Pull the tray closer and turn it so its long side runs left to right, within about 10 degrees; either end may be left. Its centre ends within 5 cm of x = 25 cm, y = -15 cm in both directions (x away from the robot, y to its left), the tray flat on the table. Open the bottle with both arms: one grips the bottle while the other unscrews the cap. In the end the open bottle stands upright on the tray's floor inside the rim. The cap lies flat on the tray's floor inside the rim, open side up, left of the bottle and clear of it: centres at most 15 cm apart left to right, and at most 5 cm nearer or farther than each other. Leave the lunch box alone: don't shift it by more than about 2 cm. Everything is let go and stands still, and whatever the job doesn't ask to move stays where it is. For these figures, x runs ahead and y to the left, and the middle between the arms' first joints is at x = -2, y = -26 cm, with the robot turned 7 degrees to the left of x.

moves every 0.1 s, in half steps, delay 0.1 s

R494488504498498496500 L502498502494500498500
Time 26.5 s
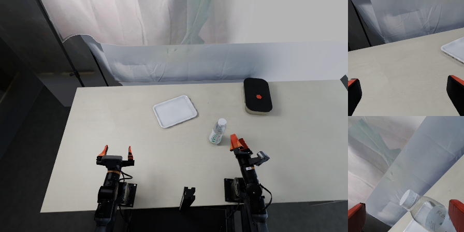C559 R574695338483496598560578514100 L435710331493522597598518503100

R488476505494494490500 L502496506490500496500
R473448517491488478500 L505490514478500491500
R463426526488482467500 L507486522469498487500
R448410548484472451500 L512480543455494478500
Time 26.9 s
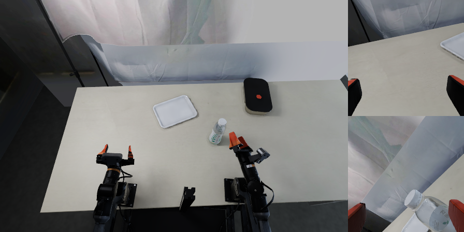C559 R571689340478502597565575513100 L435709333493532594599516501100

R437406565479464441500 L517478559447492473500
R430422585477458433500 L522480581443484469500
R427440595475454431500 L527484597441478469500
R429478601473452431500 L529494615443470471500
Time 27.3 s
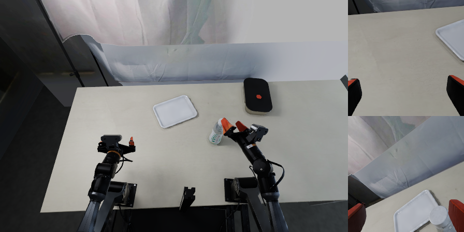C559 R560674353462524589583552521100 L438705345495561579600501506100

R433504603473452431500 L528502625447466475500
R435540603471452433500 L534518632453460478500
R439562601469452432500 L536528634457458480500
R445592598465452434500 L536542632465454484500
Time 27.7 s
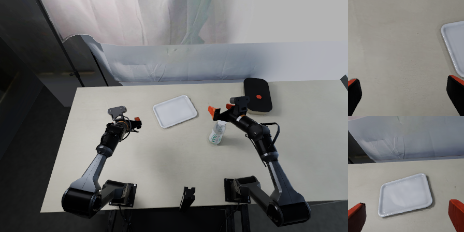C559 R549678371454555570589525538100 L444707367491583555596492528100

R450612594463452436500 L536548632469454489500
R456628584465454438500 L538560626474452491500
R458638578465456442500 L538568622478450493500
R465650568465458444500 L539580614482450495500
